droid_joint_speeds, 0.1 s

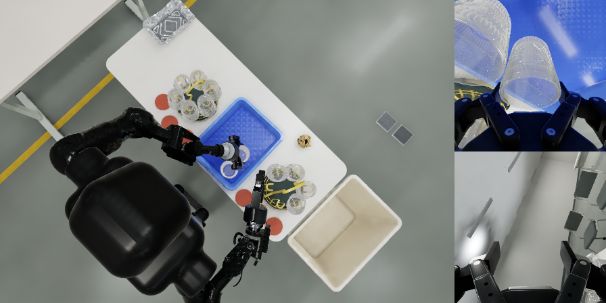R joints -24 -26 95 108 -63 30 29, 333 -186 426, 76 60 24, 29 2 -96, 77. L joints -43 -5 -4 -57 111 -20 20, 375 -81 85, 33 -28 -90, 64 77 0, 80. Camera 211 -150 1388, 9 9 -99, 72 -70 0

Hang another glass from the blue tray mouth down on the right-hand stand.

[0.00, 0.00, 0.00, 0.00, 0.00, 0.00, 0.00, 0.10, -0.07, 0.37, -0.17, -0.80, -0.19, -0.27, 0.29, 0.31]
